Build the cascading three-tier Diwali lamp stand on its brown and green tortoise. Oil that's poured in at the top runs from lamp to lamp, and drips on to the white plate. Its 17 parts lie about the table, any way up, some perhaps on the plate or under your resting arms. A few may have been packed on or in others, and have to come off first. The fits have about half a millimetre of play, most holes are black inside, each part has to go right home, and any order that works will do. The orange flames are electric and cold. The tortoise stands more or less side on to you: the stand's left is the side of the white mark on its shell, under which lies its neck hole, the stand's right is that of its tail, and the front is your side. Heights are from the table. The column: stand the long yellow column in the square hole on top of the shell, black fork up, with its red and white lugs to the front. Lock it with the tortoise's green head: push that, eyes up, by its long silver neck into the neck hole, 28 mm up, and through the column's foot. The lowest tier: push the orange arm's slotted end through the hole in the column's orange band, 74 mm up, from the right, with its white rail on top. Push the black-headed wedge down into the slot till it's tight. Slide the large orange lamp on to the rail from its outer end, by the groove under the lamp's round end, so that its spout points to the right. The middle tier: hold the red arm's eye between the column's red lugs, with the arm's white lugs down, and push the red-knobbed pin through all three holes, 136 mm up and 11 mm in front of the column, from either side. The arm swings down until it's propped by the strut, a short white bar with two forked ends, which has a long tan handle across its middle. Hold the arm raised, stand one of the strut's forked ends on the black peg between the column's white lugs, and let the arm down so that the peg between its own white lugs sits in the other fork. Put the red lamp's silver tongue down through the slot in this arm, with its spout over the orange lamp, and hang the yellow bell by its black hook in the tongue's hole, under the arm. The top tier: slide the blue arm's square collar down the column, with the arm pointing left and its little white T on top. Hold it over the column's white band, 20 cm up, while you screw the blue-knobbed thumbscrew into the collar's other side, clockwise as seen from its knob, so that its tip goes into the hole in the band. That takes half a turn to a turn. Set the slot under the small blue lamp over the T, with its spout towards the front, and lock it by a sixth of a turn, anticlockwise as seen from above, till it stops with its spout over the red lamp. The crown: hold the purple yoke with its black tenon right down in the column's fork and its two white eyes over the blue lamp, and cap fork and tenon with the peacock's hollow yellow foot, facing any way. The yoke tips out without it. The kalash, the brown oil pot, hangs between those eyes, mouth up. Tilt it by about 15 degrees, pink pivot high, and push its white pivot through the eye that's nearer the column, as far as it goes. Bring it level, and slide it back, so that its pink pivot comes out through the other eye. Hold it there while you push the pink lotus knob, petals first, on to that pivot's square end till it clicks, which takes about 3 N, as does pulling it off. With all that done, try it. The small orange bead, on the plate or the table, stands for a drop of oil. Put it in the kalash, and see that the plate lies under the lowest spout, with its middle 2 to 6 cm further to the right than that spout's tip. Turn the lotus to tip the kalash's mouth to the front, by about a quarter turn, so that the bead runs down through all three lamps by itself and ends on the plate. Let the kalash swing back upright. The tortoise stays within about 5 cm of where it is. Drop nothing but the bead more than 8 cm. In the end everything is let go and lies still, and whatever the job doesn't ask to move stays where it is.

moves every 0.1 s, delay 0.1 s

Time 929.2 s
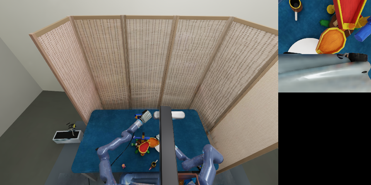C546 R544776363476597510428476565014e614702309 L513755414486580559589484543004e434727320

L507491495522514539500e502484507
L501489500522512538500e502485506
L496486503522509537500e502482506
L491480508524508538500e502481506
L488474511525506537500e502484505
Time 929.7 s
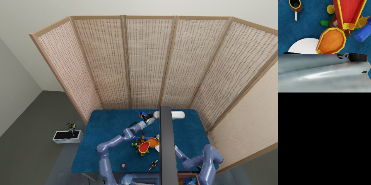C546 R544776363476597510428476565014e614702309 L514750413462530587589536527004e435719323

L486470512524503534500e502484505
L486462514525502532500e502484504
L486458514525500530500e503485504
L486454511524499528500e503486503
L489451509523498526500e502487503
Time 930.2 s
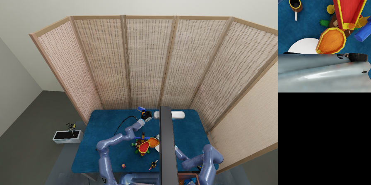C546 R544776363476597510428476565014e614702309 L507736418463475590562565544004e436713324

L489450507522496522500e503487502
L492449504521496520500e503488502
L493451501519497518500e502489501
L494455499517496515500e501490501
L495459498516496512500e502491501
